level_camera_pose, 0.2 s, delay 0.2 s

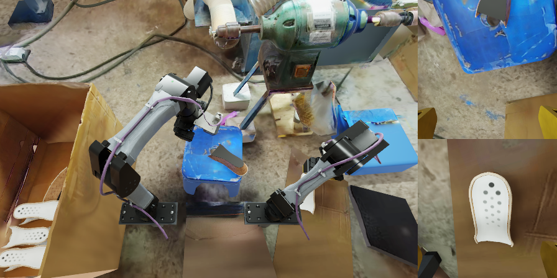R 464 985 359, -18 98 1, 97 18 -19, 93. L -52 701 434, 10 98 19, -36 21 -91, 79. Camera 1137, 0 88 47, 100 0 0
R616746340482598501597518481093 L487675358510598519464521409079

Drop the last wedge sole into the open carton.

L501686354508599508452511413080
